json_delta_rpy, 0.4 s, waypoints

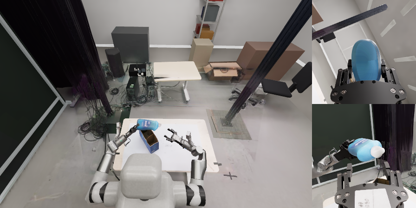R 408 -128 368, 41 86 29, 91 -41 -8, 62. L 467 108 372, 56 -75 36, -43 11 89, 51. Camera -107 -44 1249, 68 1 -73, 3 -100 1

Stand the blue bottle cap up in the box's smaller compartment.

{"right": {"position": {"x": -4.2, "y": 20.2, "z": 16.9}, "rotation": {"roll": 3.8, "pitch": -3.7, "yaw": 4.1}, "grip": 0.88}, "left": {"position": {"x": -4.3, "y": 5.8, "z": -3.2}, "rotation": {"roll": -8.7, "pitch": 1.7, "yaw": -0.8}, "grip": 0.15}}
